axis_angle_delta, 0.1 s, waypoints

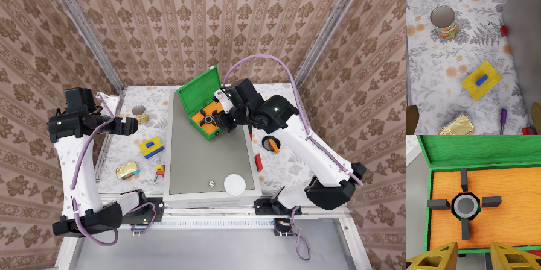R 268 -48 323, 50 43 -75, 64 -77 -1, 27. L 258 330 304, 57 -8 -82, -13 -99 1, 92. Camera -108 3 845, 50 3 -87, 0 -100 -3

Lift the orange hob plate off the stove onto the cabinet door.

right position: -1.3 -0.2 -0.3; rotation: -0.50 0.23 0.83 1.8; gripper: 2.6
left position: 0.1 -0.1 0.1; rotation: 0.37 0.75 -0.55 0.7; gripper: 9.3
